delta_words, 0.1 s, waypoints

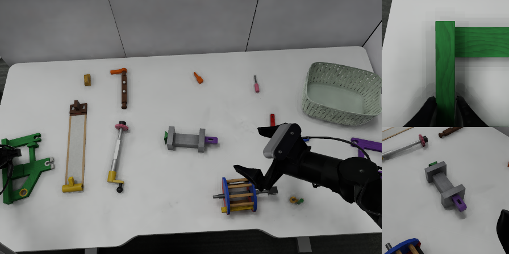R 122 654 255, -71 52 47, 56 2 83, 99. L -537 840 299, -7 96 25, 96 0 27, 14. Camera 861, -2 90 43, 100 2 0

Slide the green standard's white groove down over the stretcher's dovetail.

R left 4 up 2 away 1 tipnear 3 cw 1 tipleft 1 close 40 L right 2 up 12 away 1 tipaway 0 close 14
